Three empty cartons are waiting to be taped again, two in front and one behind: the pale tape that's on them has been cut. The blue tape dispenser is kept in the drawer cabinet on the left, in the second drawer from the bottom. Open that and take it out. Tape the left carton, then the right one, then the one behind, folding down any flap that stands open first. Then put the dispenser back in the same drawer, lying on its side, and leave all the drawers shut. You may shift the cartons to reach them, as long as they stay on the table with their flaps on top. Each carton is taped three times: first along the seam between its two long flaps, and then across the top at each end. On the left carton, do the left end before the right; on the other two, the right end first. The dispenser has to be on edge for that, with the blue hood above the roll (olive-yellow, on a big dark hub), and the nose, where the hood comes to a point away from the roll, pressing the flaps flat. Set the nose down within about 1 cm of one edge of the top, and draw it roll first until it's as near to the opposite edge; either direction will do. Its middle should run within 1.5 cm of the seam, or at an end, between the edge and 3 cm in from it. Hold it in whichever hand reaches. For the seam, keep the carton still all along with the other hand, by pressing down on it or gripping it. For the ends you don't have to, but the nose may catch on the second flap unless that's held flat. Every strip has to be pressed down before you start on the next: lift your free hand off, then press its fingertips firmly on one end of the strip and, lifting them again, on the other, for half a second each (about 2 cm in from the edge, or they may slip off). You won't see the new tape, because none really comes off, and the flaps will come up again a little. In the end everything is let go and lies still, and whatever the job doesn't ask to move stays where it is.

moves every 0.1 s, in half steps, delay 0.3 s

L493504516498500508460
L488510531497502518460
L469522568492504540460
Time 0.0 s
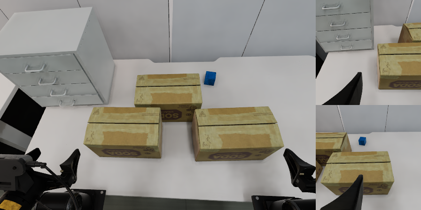C558 R580602280497549587600503501100 L431605284506548587600499494100

L455530596491506559464
L442536615492510573477
L434538622492514579492
L432540622492520581500
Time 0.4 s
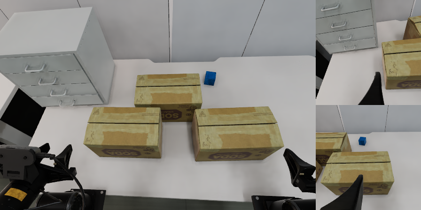C558 R580602280497549587600503501100 L427609292499554584598516491039

L430540620492526581500
L428542618494534576500
L426544618496540574500
L424548618500548570500
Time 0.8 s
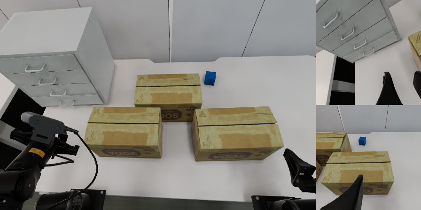C558 R580602280497549587600504501100 L417617309483557580584552481031

L422550618503554566500
L418550622509556560500
L418552624513556557500
L428546610515548551500
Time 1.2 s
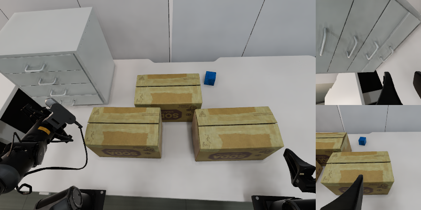C558 R580602280497549587600504501100 L402629330479555581545579459031

L439542595512538545500
L461526564510524530500
L478512539507514518500
L491502518506506506500
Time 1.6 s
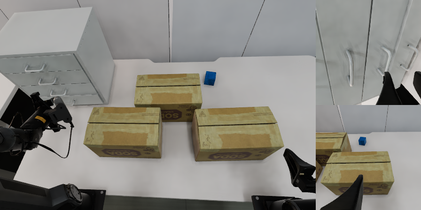C558 R580602280497549587600504501100 L391638346488548587512588454031

L495498510
L498496506
L496494504
L496494506
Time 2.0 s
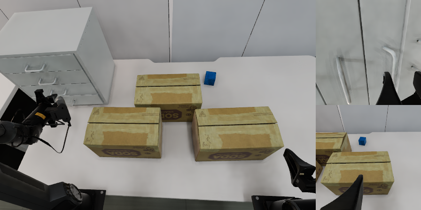C558 R580602280497549587600504501100 L387642352491545589499589455031

L496494506
L498496504
hold
hold
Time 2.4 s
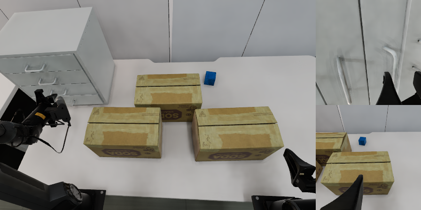C558 R580602280497549587600504501100 L387641353491544589498590456031

hold
hold
L498502506
L499504510
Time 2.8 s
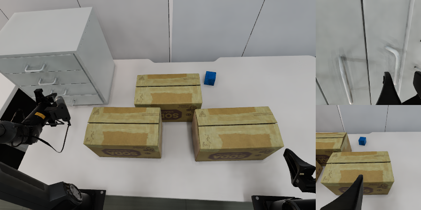C558 R580602280497549587600504501100 L387641353491543590499590457031

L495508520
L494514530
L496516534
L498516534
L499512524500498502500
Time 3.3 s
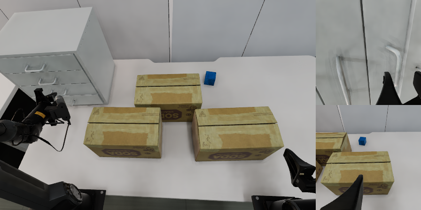C558 R580602280497549587600504501100 L386642356491543590499590457031

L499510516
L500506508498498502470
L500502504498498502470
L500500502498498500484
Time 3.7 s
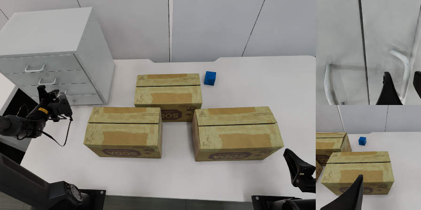C558 R580602280497549587600504501100 L385644360491542590499590457031

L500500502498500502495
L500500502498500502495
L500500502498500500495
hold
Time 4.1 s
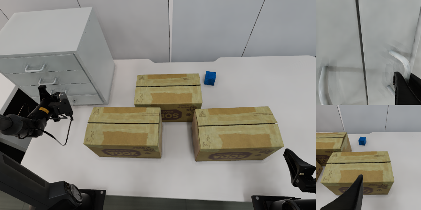C558 R580602280497549587600504501100 L385645360490542590499590457006

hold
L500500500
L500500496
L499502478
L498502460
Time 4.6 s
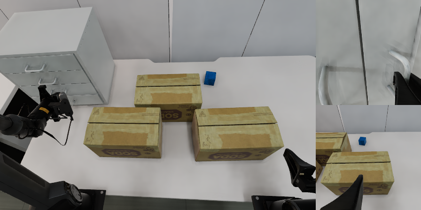C558 R580602280497549587600504501100 L385645360490543590499590457006

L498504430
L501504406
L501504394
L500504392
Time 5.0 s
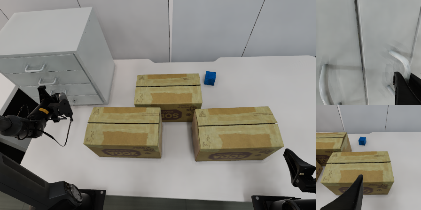C558 R580602280497549587600504501100 L385645357490543590500590457006

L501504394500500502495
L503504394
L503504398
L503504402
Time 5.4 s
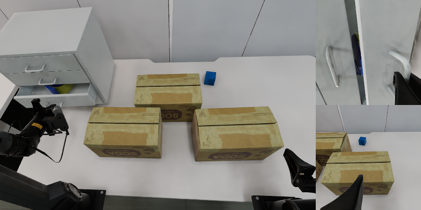C558 R580602280497549587600504501100 L385645343491543590500590457006

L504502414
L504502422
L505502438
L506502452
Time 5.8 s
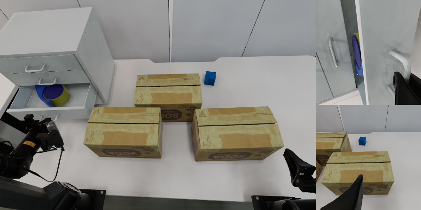C558 R580602280497549587600504501100 L385645326491543590500590457006

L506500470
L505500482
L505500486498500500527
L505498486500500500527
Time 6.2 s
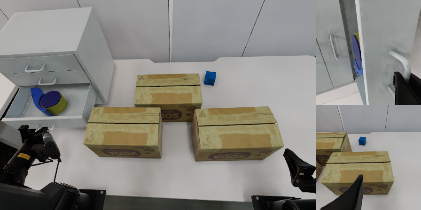C558 R580602280497549587600504501100 L385645319491542590500590457006

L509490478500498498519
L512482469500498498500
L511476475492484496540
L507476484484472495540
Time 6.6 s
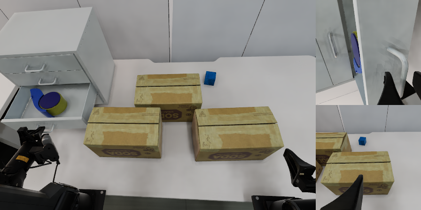C558 R580602280497549587600504501100 L384644317489543590498590457031

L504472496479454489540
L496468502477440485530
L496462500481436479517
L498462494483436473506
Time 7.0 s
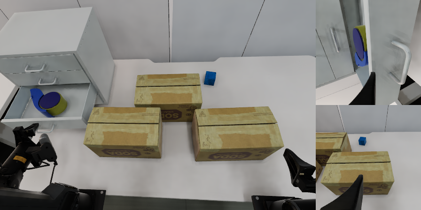C558 R580602280497549587600504501100 L383639315478550584502586450078

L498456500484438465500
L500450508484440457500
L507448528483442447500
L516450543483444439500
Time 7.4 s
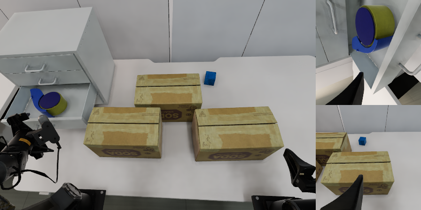C558 R580602280497549587600504501100 L383631317458562567528579445096

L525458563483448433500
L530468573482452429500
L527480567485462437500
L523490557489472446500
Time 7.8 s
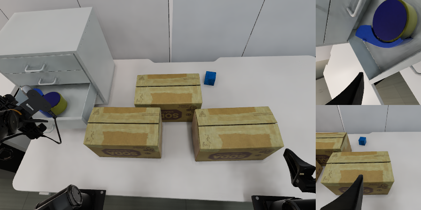C558 R580602280497549587600504501100 L383620325461579548565560454096

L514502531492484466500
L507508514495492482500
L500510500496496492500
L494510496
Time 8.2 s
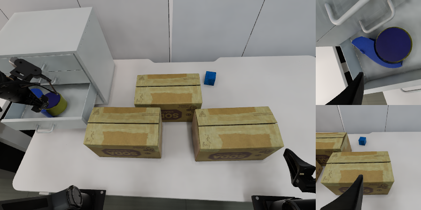C558 R580602280497549587600504501100 L388615336480590538587534465096

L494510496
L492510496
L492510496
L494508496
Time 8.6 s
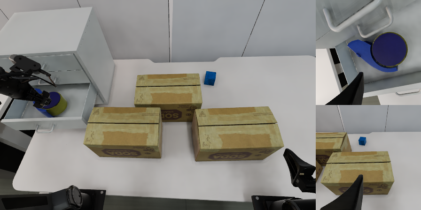C558 R580602280497549587600504501100 L388616337482591536588531465096

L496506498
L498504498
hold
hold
